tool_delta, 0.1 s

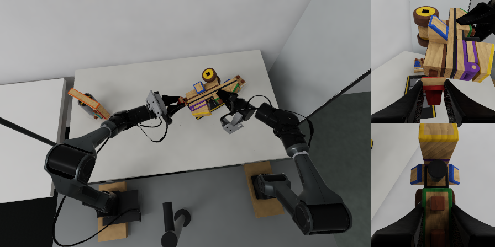R 119 650 368, -68 20 71, -39 -91 -11, 31. L -38 706 367, 90 18 40, 41 -8 -91, 31. Camera 908, -2 93 37, 100 2 0

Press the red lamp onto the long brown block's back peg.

R500500500500500500469 L495500503500498499469
